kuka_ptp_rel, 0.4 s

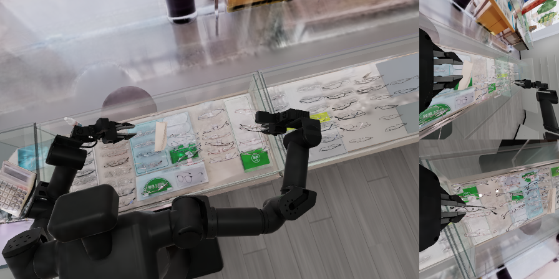R joints 46 -70 -46 -76 -7 -12 85, 288 -625 94, 16 31 -94, 95 -30 6, 14. L joints -30 21 -37 -119 -5 54 -67, 412 -54 138, 5 -80 -59, -100 0 -9, 27. Camera 42 -313 1155, 24 -5 -97, -25 -97 -1

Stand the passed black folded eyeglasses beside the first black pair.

R: PTP_REL {A1 1.20, A2 1.45, A3 -1.64, A4 -6.56, A5 0.86, A6 4.23, A7 0.05}
R: GRIP(0.0)
L: PTP_REL {A1 -0.03, A2 0.01, A3 -0.05, A4 0.02, A5 0.02, A6 -0.01, A7 -0.01}
L: GRIP(28.0)
